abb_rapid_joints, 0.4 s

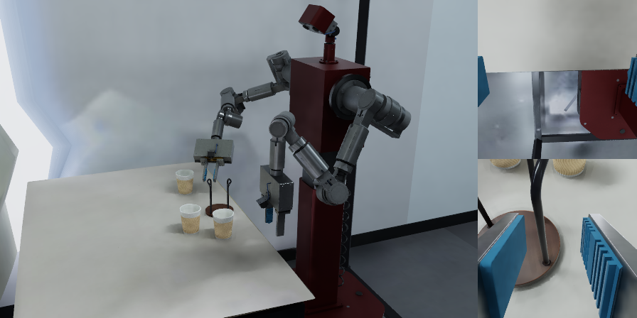R joints 154 -52 -3 107 45 -24 -155, 421 -92 111, 38 73 -57, 88 -47 -1, 30. L joints -121 -77 110 -117 -35 137 -38, 366 383 133, 0 -3 -100, -1 -100 3, 74. Camera 946 1680 857, -32 -88 -34, -94 34 0
T_ROB_R: MoveAbsJ [154.5,-52.1,-3.4,107.0,44.6,-24.5,-155.1], vmax, fine, tool0;
T_ROB_R: g_MoveTo 30.5;
T_ROB_L: MoveAbsJ [-121.3,-76.7,110.4,-116.6,-35.1,137.0,-38.1], vmax, fine, tool0;
T_ROB_L: g_MoveTo 74.0;

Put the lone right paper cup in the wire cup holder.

T_ROB_R: MoveAbsJ [165.7,-46.9,1.6,110.6,63.6,-39.1,-151.4], vmax, fine, tool0;
T_ROB_R: g_MoveTo 29.8;
